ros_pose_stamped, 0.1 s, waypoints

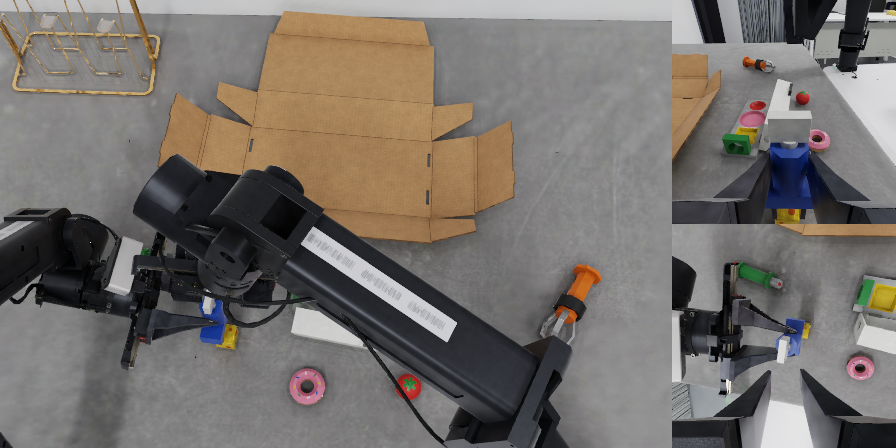R 250 118 207, 13 28 -95, 2 -96 -28, 23. L 259 141 115, -11 -96 -27, -99 11 0, 26. Camera 1 -3 853, 45 -1 -89, 1 -100 1
right_pose: {position: {x: 0.2505, y: 0.1183, z: 0.2067}, orientation: {x: -0.988, y: -0.001, z: -0.068, w: 0.141}}
right_gripper: {position: 0.0229}
left_pose: {position: {x: 0.2594, y: 0.1411, z: 0.1150}, orientation: {x: 0.532, y: -0.594, z: 0.403, w: 0.450}}
left_gripper: {position: 0.0260}

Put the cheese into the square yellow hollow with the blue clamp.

right_pose: {position: {x: 0.2538, y: 0.1245, z: 0.1912}, orientation: {x: -0.990, y: 0.042, z: -0.059, w: 0.123}}
right_gripper: {position: 0.0237}
left_pose: {position: {x: 0.2582, y: 0.1383, z: 0.1191}, orientation: {x: 0.521, y: -0.588, z: 0.418, w: 0.456}}
left_gripper: {position: 0.0000}
